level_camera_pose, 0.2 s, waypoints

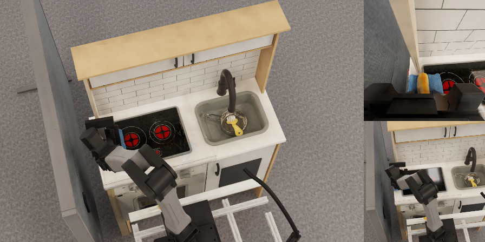R -258 1708 785, -11 65 75, 98 -3 17, 52. Camera 1727, 0 89 46, 100 0 0
R435927446489565575598497517052

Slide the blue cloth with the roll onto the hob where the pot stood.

R439915444485562577598501518052
